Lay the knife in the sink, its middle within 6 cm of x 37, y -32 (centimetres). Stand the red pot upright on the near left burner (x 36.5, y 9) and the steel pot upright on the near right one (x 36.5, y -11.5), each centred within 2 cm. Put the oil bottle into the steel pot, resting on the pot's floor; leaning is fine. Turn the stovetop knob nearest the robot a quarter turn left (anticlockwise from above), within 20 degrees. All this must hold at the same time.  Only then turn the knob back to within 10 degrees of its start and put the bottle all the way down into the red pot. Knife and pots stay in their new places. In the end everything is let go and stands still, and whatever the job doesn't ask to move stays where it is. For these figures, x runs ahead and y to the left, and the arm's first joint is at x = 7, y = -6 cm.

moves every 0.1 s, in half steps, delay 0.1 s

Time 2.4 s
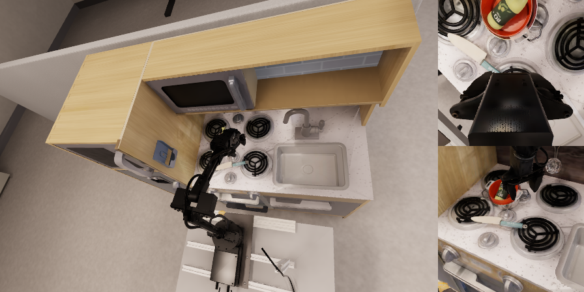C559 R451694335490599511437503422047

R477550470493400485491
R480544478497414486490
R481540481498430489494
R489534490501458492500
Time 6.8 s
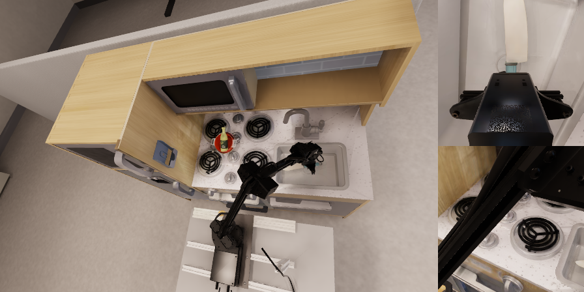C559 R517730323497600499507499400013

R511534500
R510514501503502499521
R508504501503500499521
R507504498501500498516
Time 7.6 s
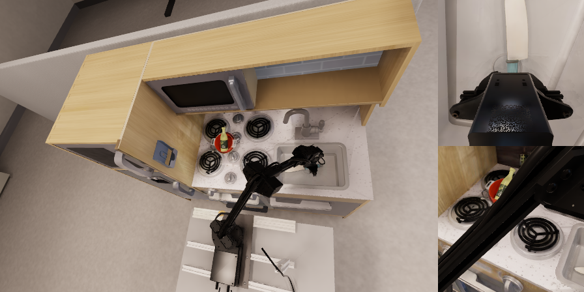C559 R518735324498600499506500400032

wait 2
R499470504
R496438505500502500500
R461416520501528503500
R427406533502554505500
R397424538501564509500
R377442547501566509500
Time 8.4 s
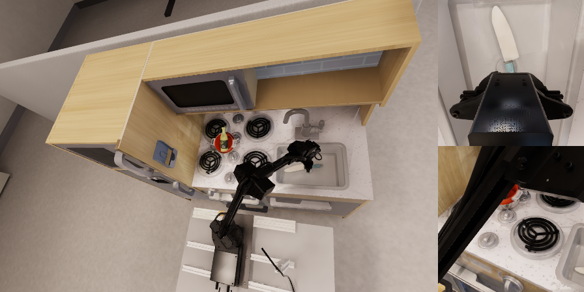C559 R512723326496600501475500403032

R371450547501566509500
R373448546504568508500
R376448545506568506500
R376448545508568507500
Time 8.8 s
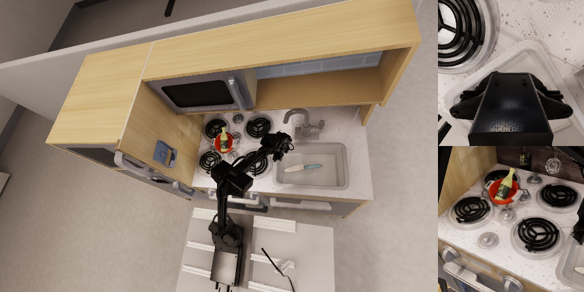C559 R488714334491600504428497431032

R374450542509566505500
R373450542509566503500
R373452540509564503500
R378454537509562503500
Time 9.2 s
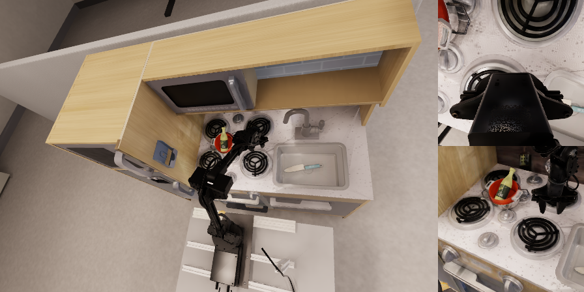C559 R465706343493599514402496481032

R394462530508548501500
R408470525506538500500
R443494511504522499500
R469514504504506499500
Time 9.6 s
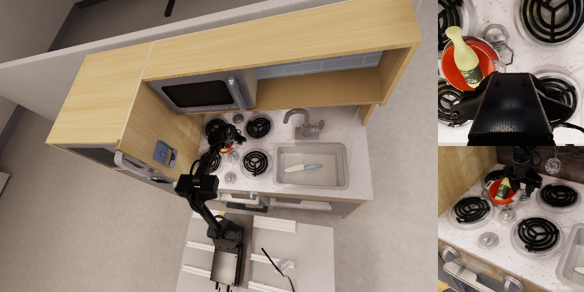C559 R447701349499598519402496519032

R488512498
R494504494
R496500494
R496498494
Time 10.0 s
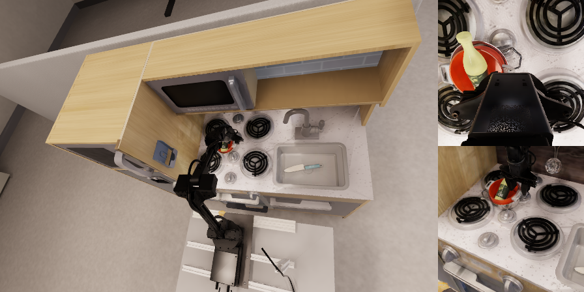C559 R445702350500598522402496521032

R493496495
R497496497
R496498499
hold
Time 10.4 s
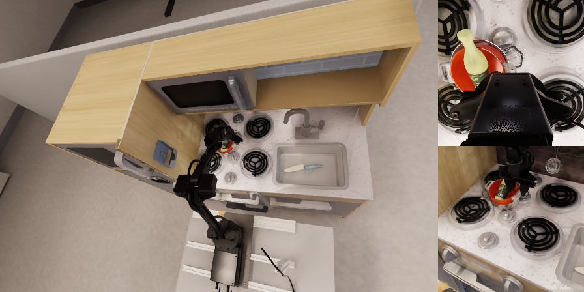C559 R444703350500598521402496521032

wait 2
R497512501
R498526506498502499500
R496526505
R497526503
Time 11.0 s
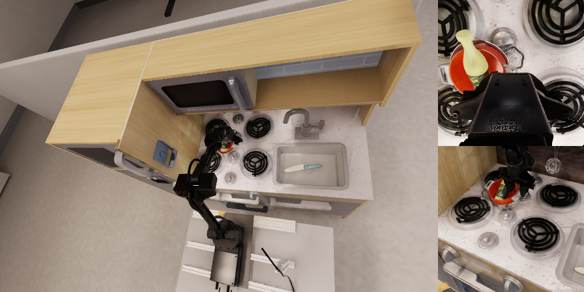C559 R444705350501598521402496521032

R499514504500500500476
R499508502498500499476
R499504502500500500487
R499504502500500500489
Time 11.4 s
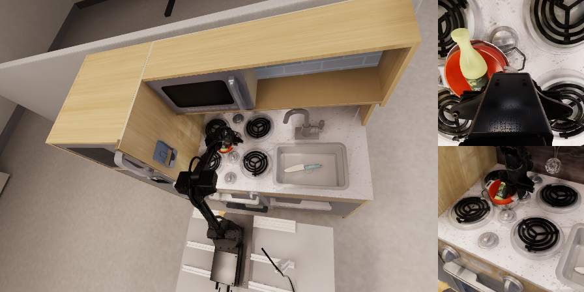C559 R444707350501598521402496521020

R499502502500500500489
R499502502500500500489
hold
R497474501
R497444501
R471436479493498502490
R445440457487498506490
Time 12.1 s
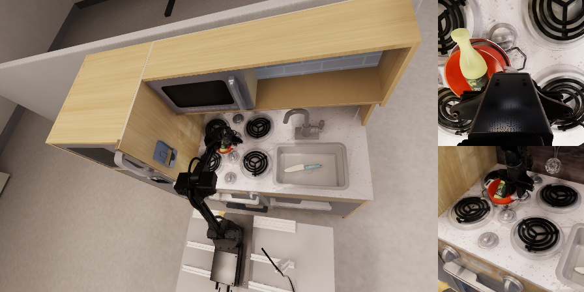C559 R444704348501599517403497523020

R427470444484496509490
R422498438484496509490
R436512441484496509490
R447512453487496506490
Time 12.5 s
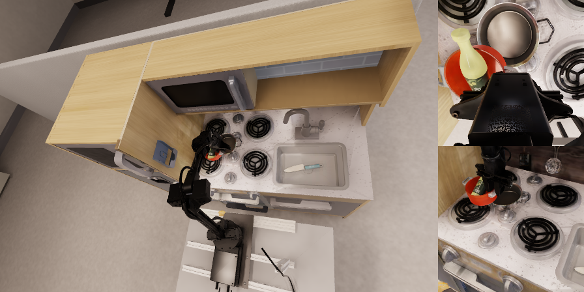C559 R431700339497600506402496521020

R469510474494500504490
R483514488
R495506496
hold
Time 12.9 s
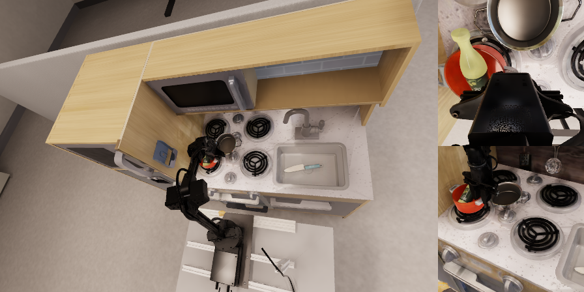C559 R426702334495600502402495520020

R497498497
R497498497
R498496499
hold
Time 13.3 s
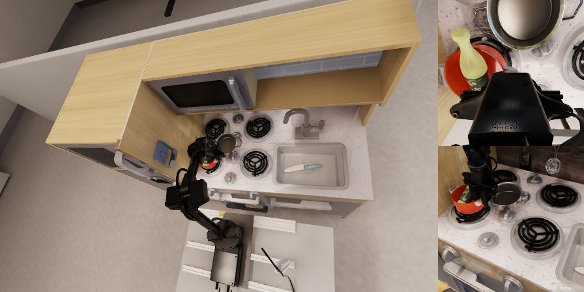C559 R425703333495600501402495521020

hold
hold
R497506501
R496514505
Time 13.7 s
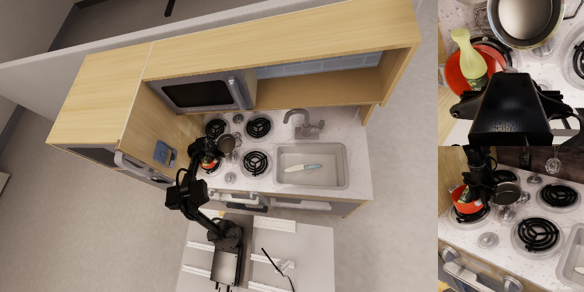C559 R425703334494600502402494521020

R496516505
R495516502
R496508501498500499516
R497502501498500499516
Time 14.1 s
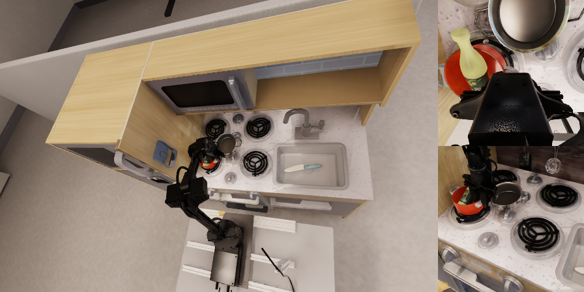C559 R425705334494600502402494521021

R499500502500500500512
hold
hold
hold
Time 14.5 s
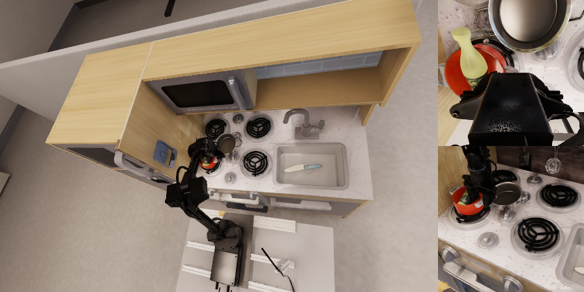C559 R424705334494600502402494521035

R504468506500504500500
R507438511502506501500
R546468531510542501494
R582504549521578501494
R589532542515576499493
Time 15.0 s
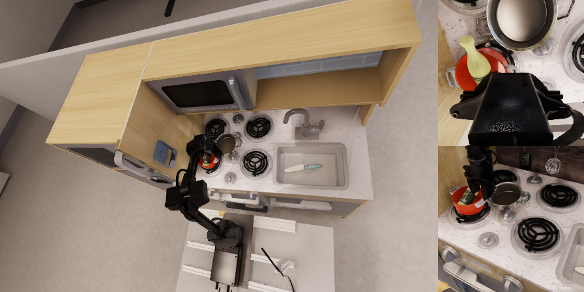C559 R427700337494600505408492539031

R578540532510560497500
R546536519505534498500
R525530507501514498500
R514516503
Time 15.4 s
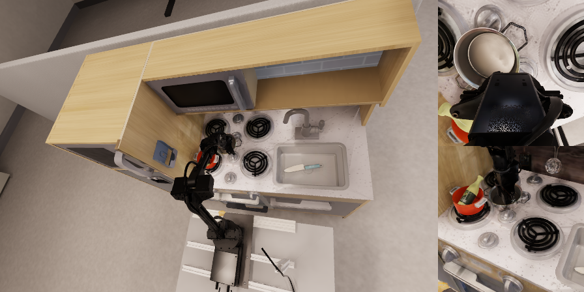C559 R438707343497599514428488569026

R510506501
R509498503
R508500501
R511500500
R510498501
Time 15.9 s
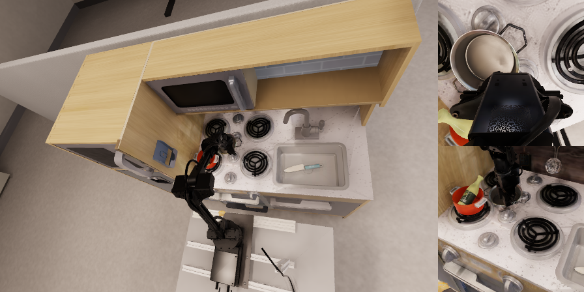C559 R438708343498599514429489569026

R506500502
hold
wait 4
R509514505499494497500
R517528510499488497500
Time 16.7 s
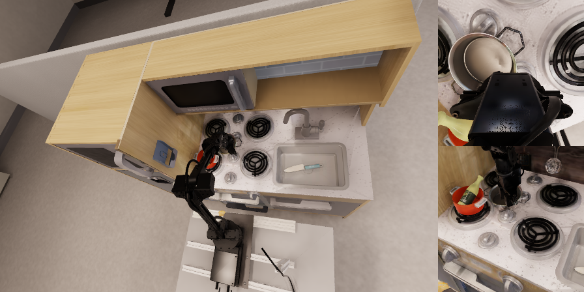C559 R439709344498599514429489570026

R514530509499492497500
R506526508
R500512506502498501474
R499504504502498501474
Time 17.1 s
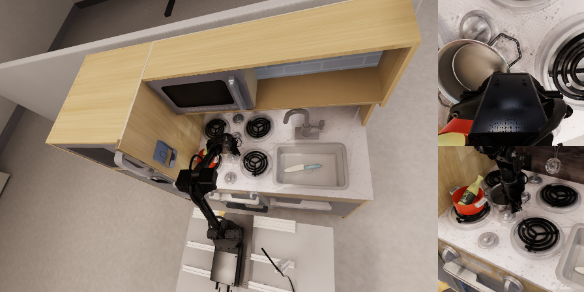C559 R441714344499599513426491567020

R499498504500498500488
R498502499497498501494
R497502497497498501494
R495502496498498499494
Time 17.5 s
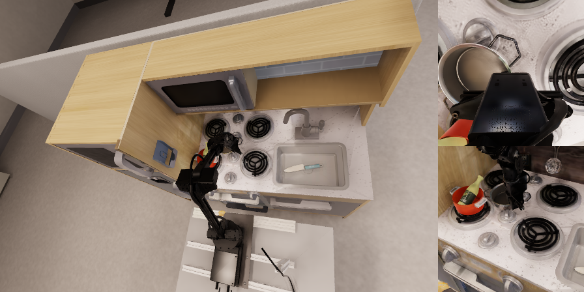C559 R443714346500599515427489567007

R496502499
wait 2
R508482507
R516460514
R542450502499498502494
R568450488501500503494
R586460461503506503494
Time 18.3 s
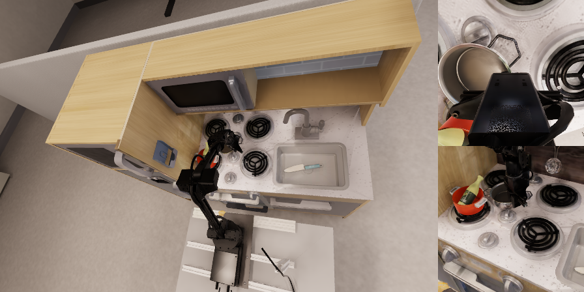C559 R446710344498600508423493564007

R586474437502506505494
R581484423500508506494
R580490420495508507494
R569492431498506506494
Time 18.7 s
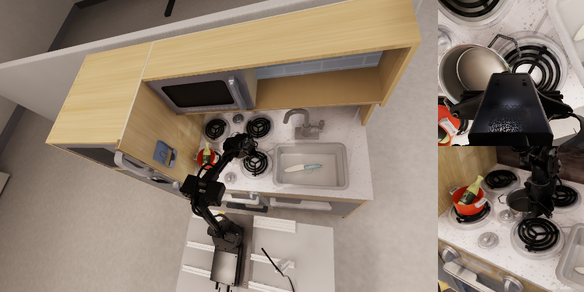C559 R462706333495600507424491564007

R559498441501508504494
R537510462501506503494
R518520479
R505514491
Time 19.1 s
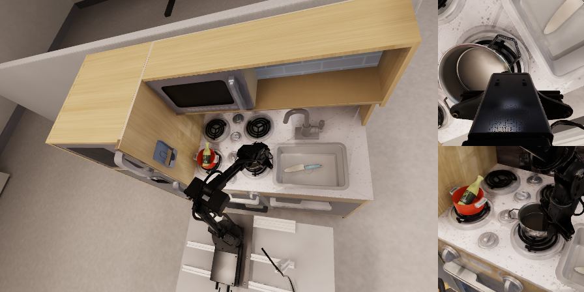C559 R472707323491599506425490566007

R503504497
hold
R503498503
hold
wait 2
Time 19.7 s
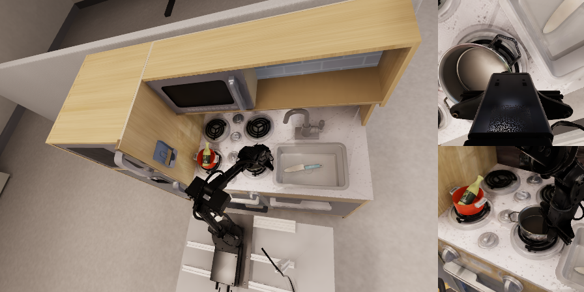C559 R472708322491599506426490566007

hold
hold
hold
R501506498
R499514497
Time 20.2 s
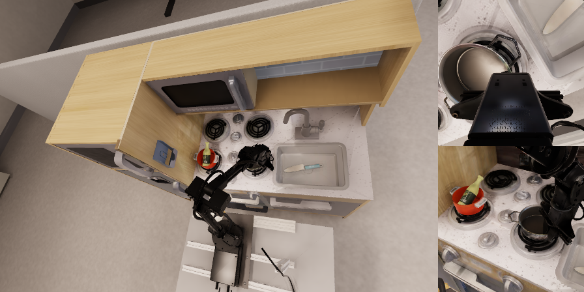C559 R472708323491599507426489566007

R499516496
R498514495
R499508497498500499521
R499504497498500499521
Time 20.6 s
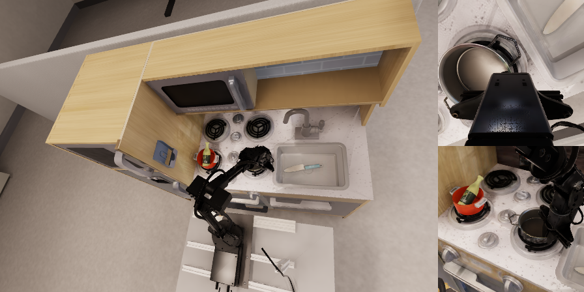C559 R472710322492599507426489566009

R500502500500500500515
hold
hold
hold
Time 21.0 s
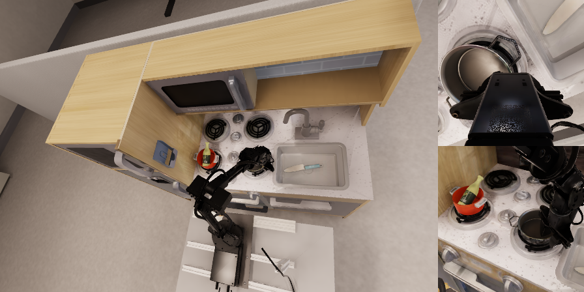C559 R472711322492599507426489566026

hold
R498466499
R497428501
R458418517501490496500
R420424533503478491500
R383456541503468491508
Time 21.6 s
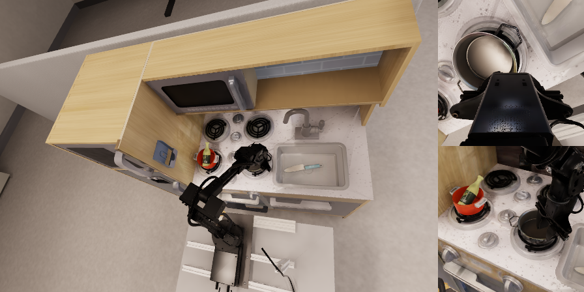C559 R468701321490599504426490567026

R367480546503462491508
R359492543501462492508
R360496541501462492500
R362496542503462492506
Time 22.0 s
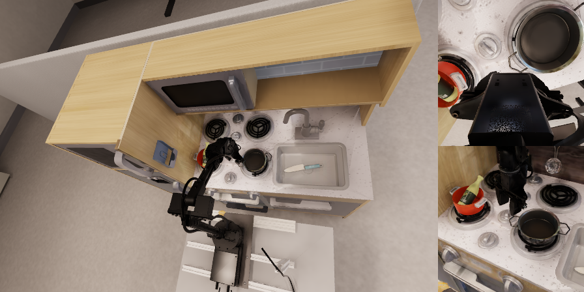C559 R444698328496600502413495549036

R361498539503462492500
R380502532502468494505
R398504525502474494500
R438516514499484496500
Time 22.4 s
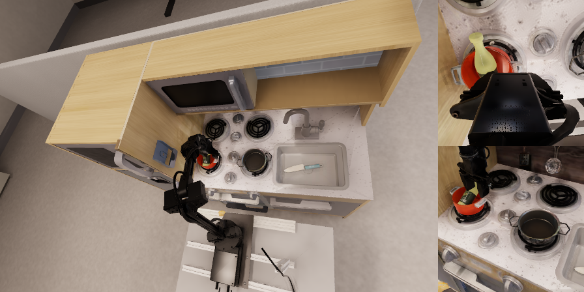C559 R420698336500600504405498530042

R467526503501490498500
R487516502
R495502502
R495498502
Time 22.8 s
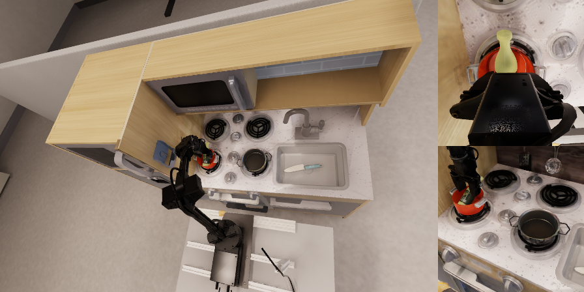C559 R415701337500600504403499524043

R495498502
R496498501
hold
hold
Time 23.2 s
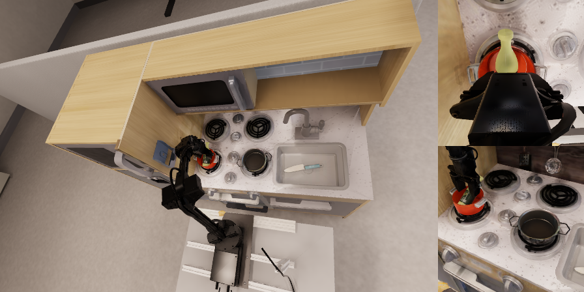C559 R414701337501600504403500524043

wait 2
R497520503
R494536506
R493540502
R496534501
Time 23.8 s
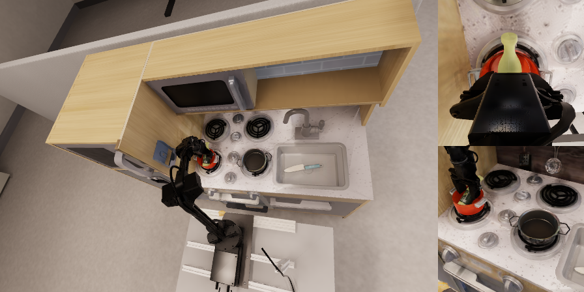C559 R413705338501600505403499524043

R498518499500500500474
R501508496498500499474
R502504494498500499485
R501504496500500500486
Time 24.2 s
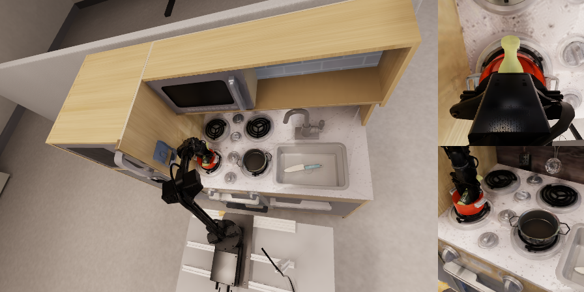C559 R413708339500600506403499524032

R501504496500500500486
R501502496498500499486
R501504496
R501504496
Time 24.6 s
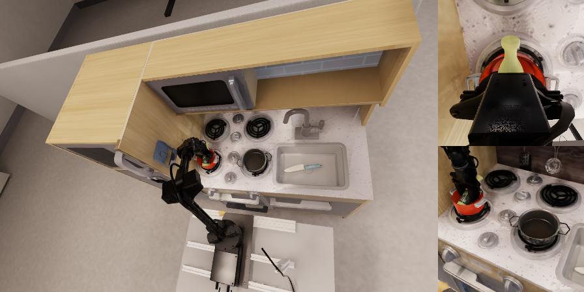C559 R413708339500600506403499524032

hold
R503470514
R505440527
R534418536
R559408542503500503490
R597442520501504504490
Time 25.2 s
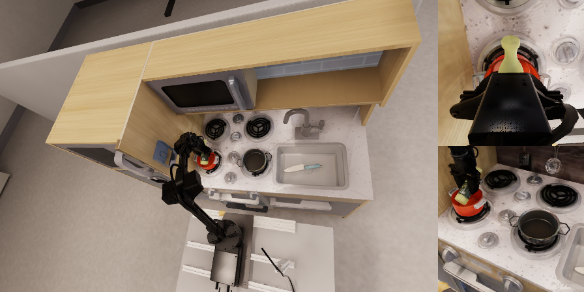C559 R415700340502600500402502521032

R623480499498506506490
R631508479494508504490
R632522469492506504490
R628520469492506504490
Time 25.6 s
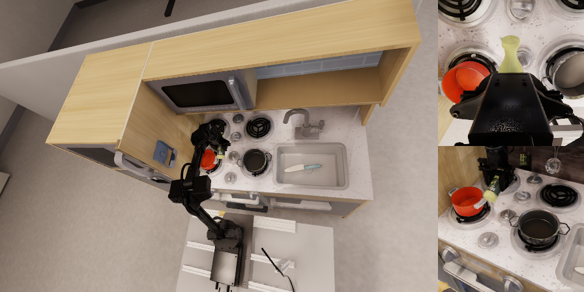C559 R437697340500600497402501519032

R625518472492508504490
R608518477495508502490
R590520479495506502490
R556522486497504503490
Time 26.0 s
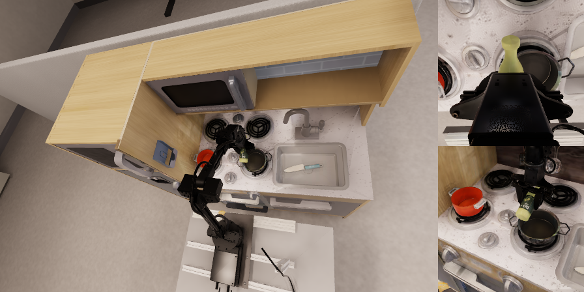C559 R458700335498600492402500521032

R531522492
R513510498
R506502500
R506498500
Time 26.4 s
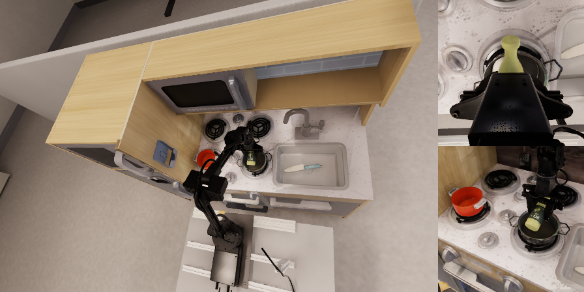C559 R463704333497599490402500522032

R506498500
R506496502
R506496502
R506496502
R504498501
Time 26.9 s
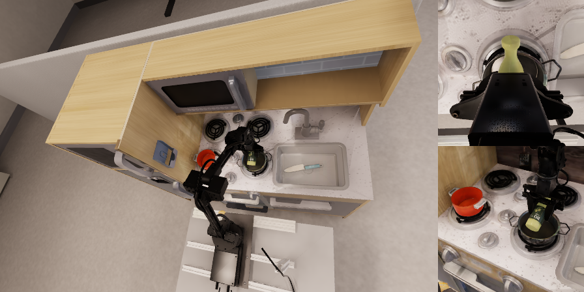C559 R463704333497599490402499522032

hold
hold
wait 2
R501512498
R503524497
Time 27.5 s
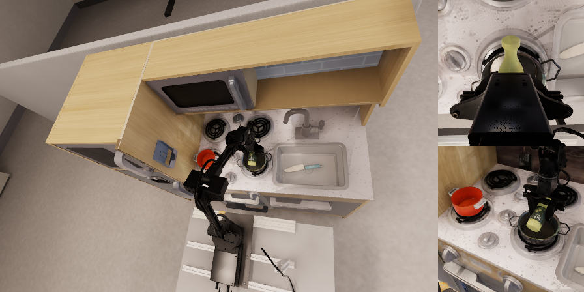C559 R464704333497600491402500522032

R502526494
R499526491
R499514496498500499514
R499506496498500499512
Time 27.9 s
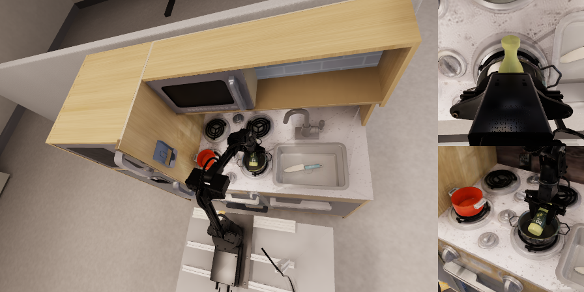C559 R465708333498600492402500522033

R499504496498500499509
R499504496
R499504497
R498504495
R499502497
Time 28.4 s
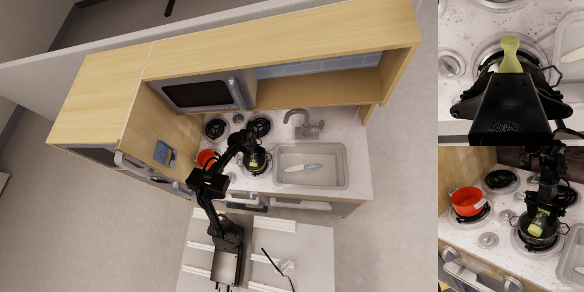C559 R465708333498600491402500522043

hold
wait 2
R499472504
R497444508
R472434494504496499495
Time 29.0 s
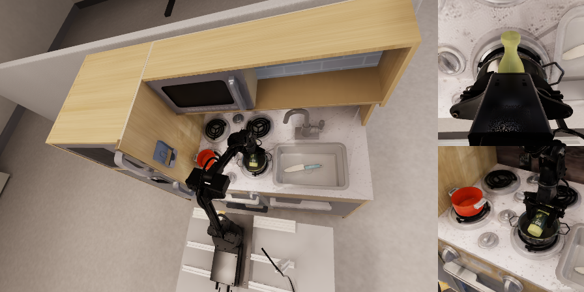C559 R464707331496599488402499522043

R451430483511492498495
R429476462511488498489
R407528445509484499491
R403544444509482499488
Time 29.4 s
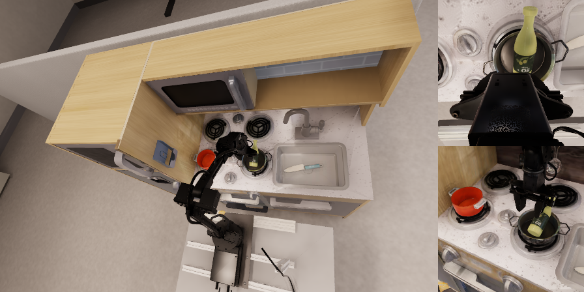C559 R456700326499600494402500518033

R407542450506484500492
R424532462506486500492
R441530470504488499495
R464524483504492501500
